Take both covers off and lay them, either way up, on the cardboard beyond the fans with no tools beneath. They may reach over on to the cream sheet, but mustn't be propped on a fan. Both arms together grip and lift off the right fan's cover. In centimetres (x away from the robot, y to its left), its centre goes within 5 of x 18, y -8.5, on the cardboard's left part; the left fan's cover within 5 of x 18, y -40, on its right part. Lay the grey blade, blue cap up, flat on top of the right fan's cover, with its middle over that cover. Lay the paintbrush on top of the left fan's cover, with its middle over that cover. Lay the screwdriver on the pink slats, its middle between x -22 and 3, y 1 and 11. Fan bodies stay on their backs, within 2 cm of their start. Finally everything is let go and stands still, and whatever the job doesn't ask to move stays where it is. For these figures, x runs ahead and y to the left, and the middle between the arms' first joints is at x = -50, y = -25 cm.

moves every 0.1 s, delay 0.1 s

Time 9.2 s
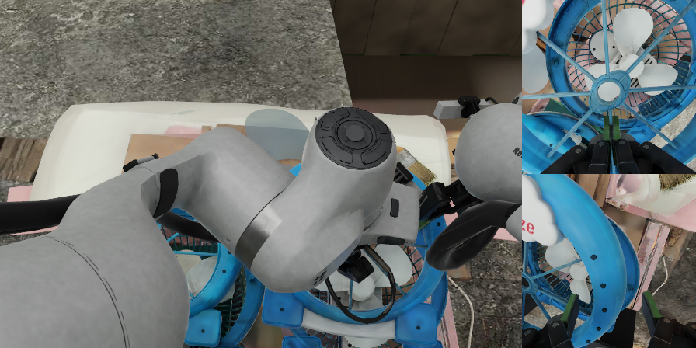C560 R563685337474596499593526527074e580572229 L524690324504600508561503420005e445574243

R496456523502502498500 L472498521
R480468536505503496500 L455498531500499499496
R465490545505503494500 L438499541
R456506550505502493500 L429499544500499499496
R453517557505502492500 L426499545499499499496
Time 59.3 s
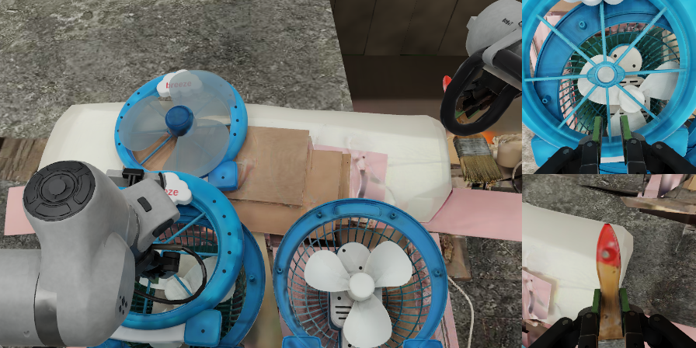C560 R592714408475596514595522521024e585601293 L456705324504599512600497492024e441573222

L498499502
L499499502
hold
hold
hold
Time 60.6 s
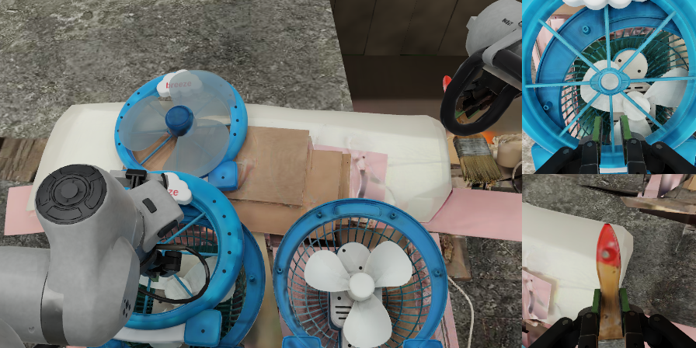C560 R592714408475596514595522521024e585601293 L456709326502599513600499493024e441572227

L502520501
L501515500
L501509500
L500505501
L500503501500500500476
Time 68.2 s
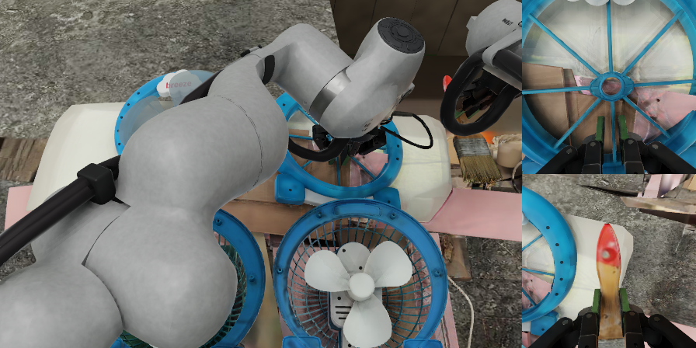C560 R592714408475596514595522521024e585601293 L536727389487599506599513499022e469626299

L502486500
R492499501 L499468496
R484498503 L496452493
R465495506 L473449486500501501500
R449492508501501500490 L450453479499503500500
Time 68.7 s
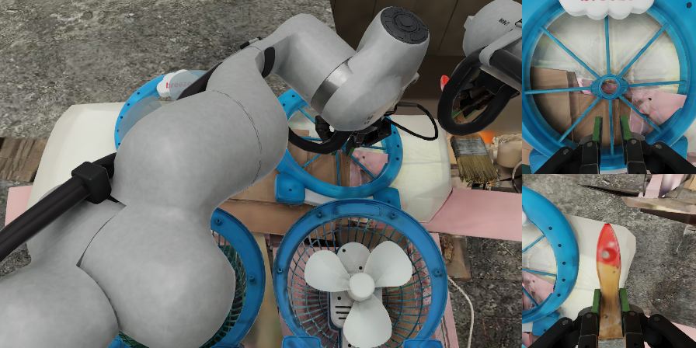C560 R590714408475596514595522521024e584601293 L537720391488599509599512499024e467622298

R433489510501502499490 L426463473497505500500
R423487510502503499490 L410471470497506498500
R419486508501503499490 L404477467497506498500
R420487507 L403479463497506498500
R429493504501502499490 L405479460498506498500
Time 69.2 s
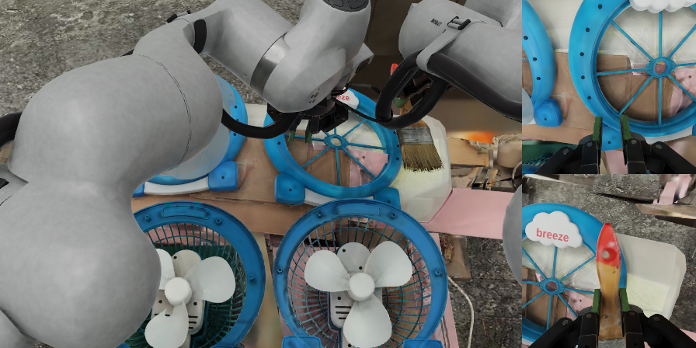C560 R563711412475596516596522519024e575601293 L513707389491599507599509494024e453603291

R438499504 L408479460499507498500
R452510503 L410478460499507497500
R461520502 L411477461499507497500
R475525502 L412477463500507497500
R484527502 L413477465500507498500
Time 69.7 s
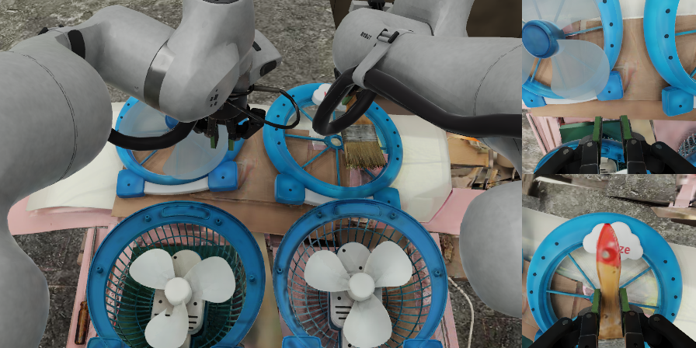C560 R539711412475596516596522518024e566601293 L480699380496600504599505486024e438587277

R493520502 L415478466500507498500
R498512503 L416478467500506498500
R500505503 L426481471501506498500
R500502503 L434483474501505498500
R500502503 L453487478501504499500
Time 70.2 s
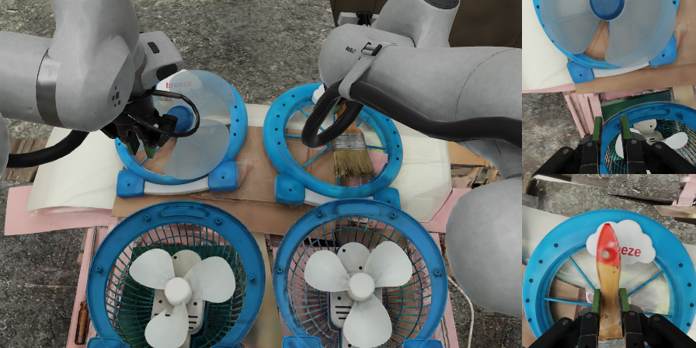C560 R537716412476596516596521518024e565603295 L450692372500600502598500479024e432578263

R500502503 L467491481501503499500
R500502503 L483495485
R500502502 L493497487
R500502502 L498499490
R500501502 L499499491
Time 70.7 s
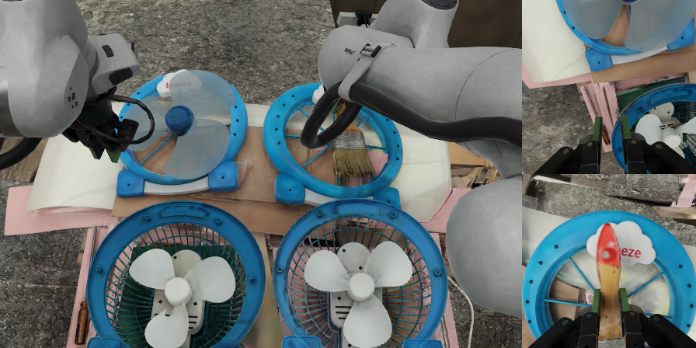C560 R536716412476596517596521518024e565603295 L439689368501600503597499476024e431576257

L499499492
L499499492
L499499493
L499499495
L499499498
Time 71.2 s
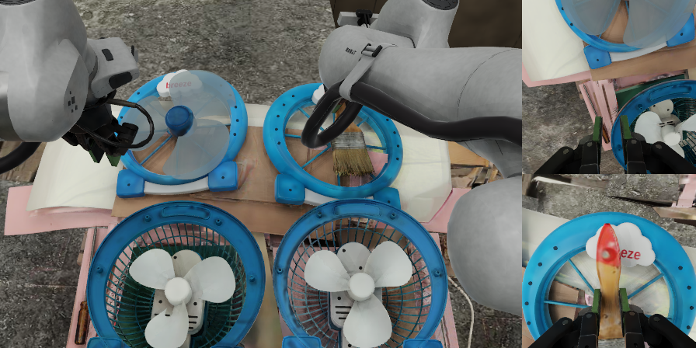C560 R536717413476596517596521518024e565604296 L439689366501600503597499476024e432575255

hold
hold
hold
hold
hold
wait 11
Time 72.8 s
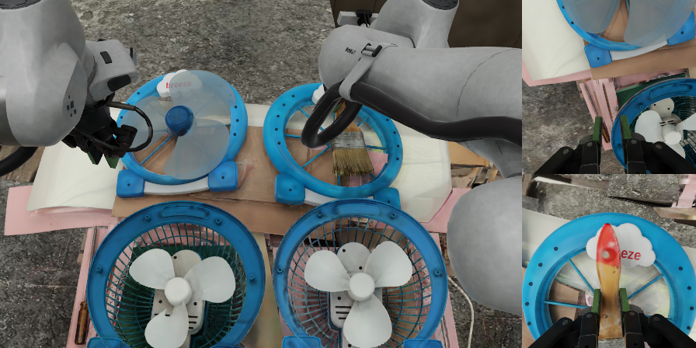C560 R536717413476596517596521518024e565604296 L439689366501600503597500476024e432575254

hold
hold
hold
hold
hold
hold
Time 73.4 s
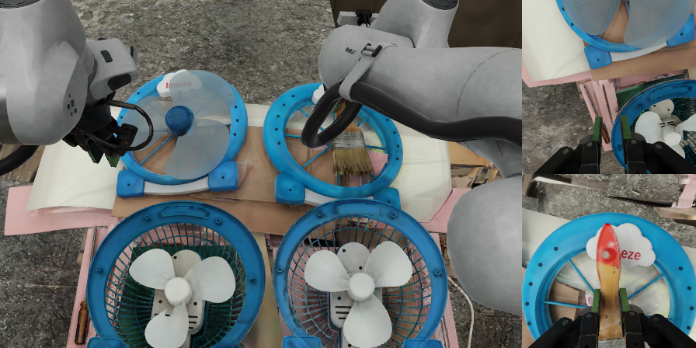C560 R536717413476596517596521518024e565604296 L439689366501600504597500476024e432575255

hold
R499505500
R497509501500501499490
R495514502
R494517503
R495516505
R497514507
R499511506
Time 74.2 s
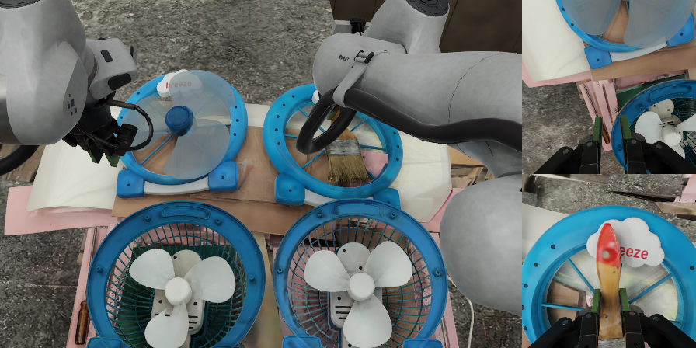C560 R535721411476596515596521517024e564606297 L439689366501600504597499476024e432575255

R500508505503501499490
R501505505503501499520
R501504505503501499520
R501504505503501499520
R501504505503501499512
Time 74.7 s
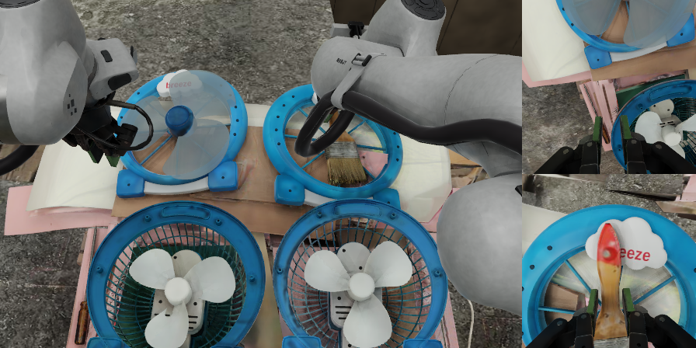C560 R534723411476596514596521517037e564607298 L439689366501600504597499476024e432575255

R503493505503501499500
R506484503
R512465499
R518447494
R530434480
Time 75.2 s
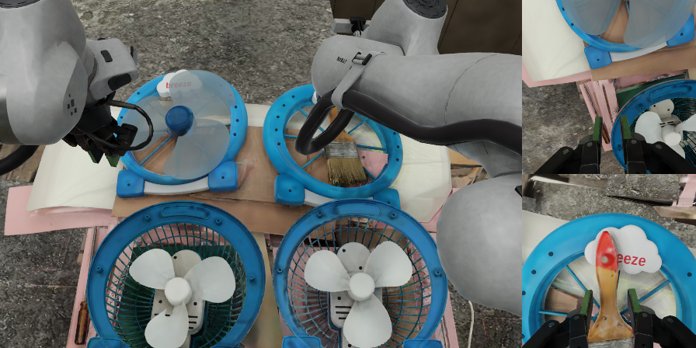C560 R535720414477596518597520517044e564605297 L439689366501600504597499476024e432575255

R540428465
R546434453
R547442446497498500500
R536458449497497501500
R525471455498496501500
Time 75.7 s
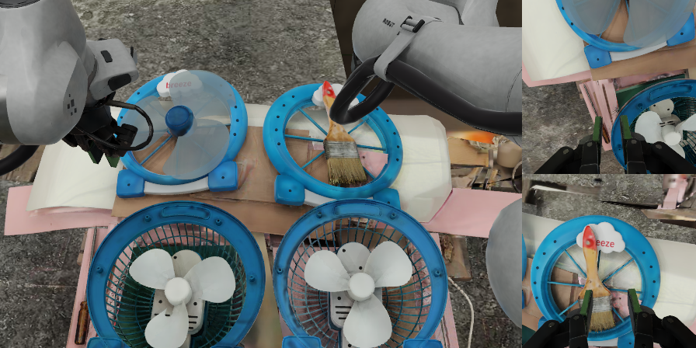C560 R549697410478596520597519514044e569593286 L439689366501600503597499476024e432575255

R511484465498496501500
R503493473498496502500
R499497479498497502500
R498499483499497502500
R498498485499497502500
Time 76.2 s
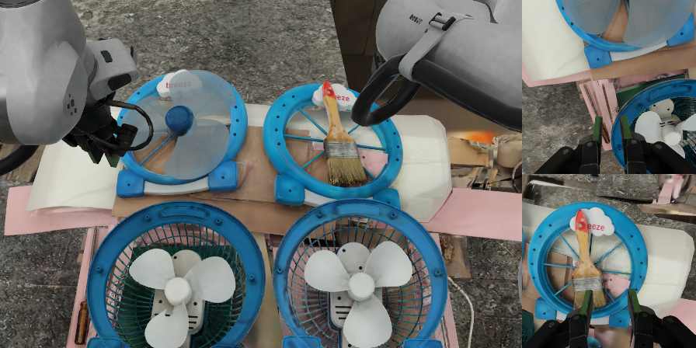C560 R555692403479596519597518515044e571588280 L439689366501600503597499476024e432575255

R498496486499497502500
R499495488499497502500
R499495491
R500497495
R500500498
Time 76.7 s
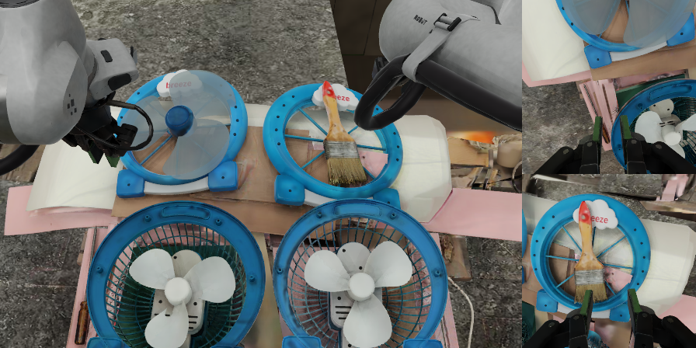C560 R554691400477596517597520517044e571586278 L439689366501600503597499476024e432575255

hold
R499502502
R499502502
R499501503
R500501503
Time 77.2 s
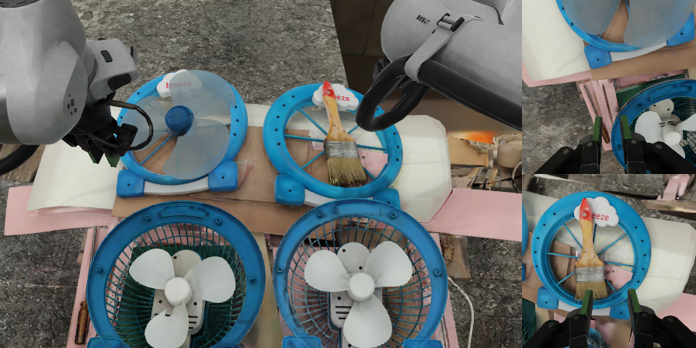C560 R554691399477596517596520518044e571586277 L439689366501600503597499476024e432575255

R500501503
R500501503
R500501503
R500501503
R500501503
R500501503
R500501503
R500500503
R500500503
R500499502
hold
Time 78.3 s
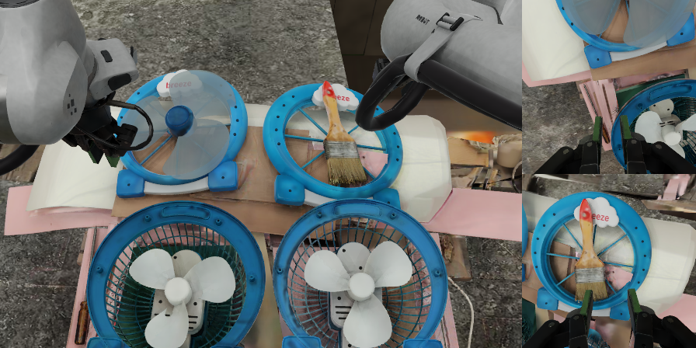C560 R554691400477596517596520518044e571586277 L439689366501600503597499476024e432575255

hold
hold
hold
hold
hold
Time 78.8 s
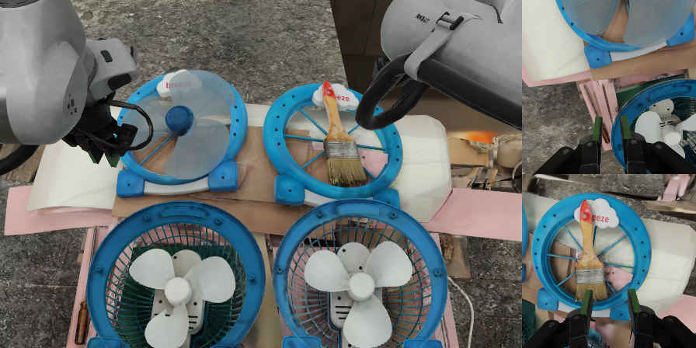C560 R554691400477596517596520518044e571586278 L439689366501600503597499476024e432575255

hold
hold
hold
hold
hold
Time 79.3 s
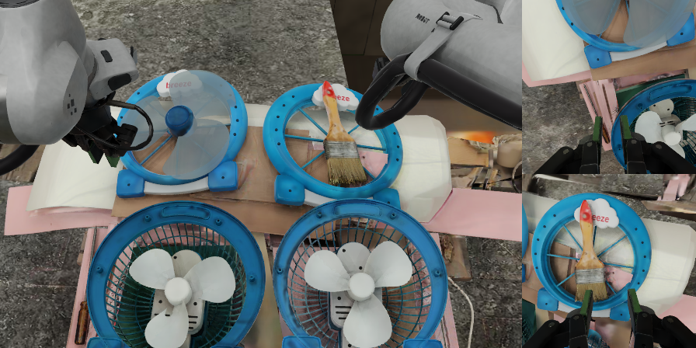C560 R554691400477596517596520518044e571586278 L439689366501600503597499476024e432575255

hold
hold
hold
hold
hold
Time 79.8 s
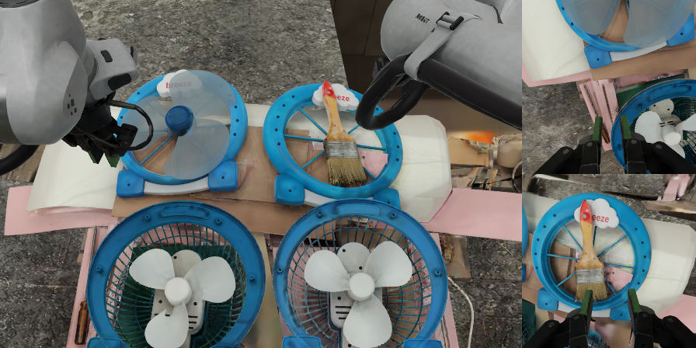C560 R554691400477596517596520518044e571586278 L439689366501600503597499476024e432575255

done
